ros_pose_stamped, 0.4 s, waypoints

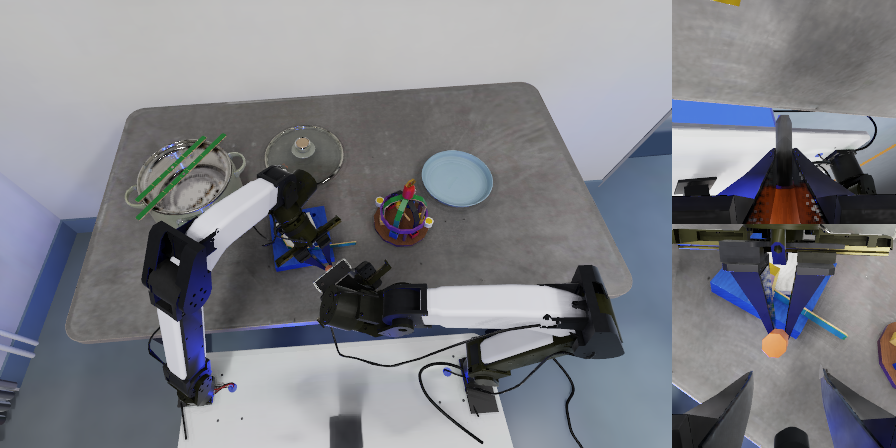R 167 -20 173, 67 25 -70, 53 -82 21, 40. L 225 10 114, -44 -46 -77, 47 -85 24, 10. Camera -118 -3 891, 50 -2 -87, -7 -100 -2
right_pose: {position: {x: 0.1666, y: -0.0202, z: 0.1725}, orientation: {x: -0.874, y: -0.296, z: -0.386, w: 0.013}}
right_gripper: {position: 0.0398}
left_pose: {position: {x: 0.2250, y: 0.0100, z: 0.1142}, orientation: {x: 0.920, y: 0.199, z: -0.279, w: 0.191}}
left_gripper: {position: 0.0098}

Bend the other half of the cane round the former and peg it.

right_pose: {position: {x: 0.1694, y: -0.0195, z: 0.1718}, orientation: {x: -0.870, y: -0.294, z: -0.397, w: 0.006}}
right_gripper: {position: 0.0403}
left_pose: {position: {x: 0.2177, y: -0.0026, z: 0.1170}, orientation: {x: 0.905, y: 0.215, z: -0.311, w: 0.198}}
left_gripper: {position: 0.0000}
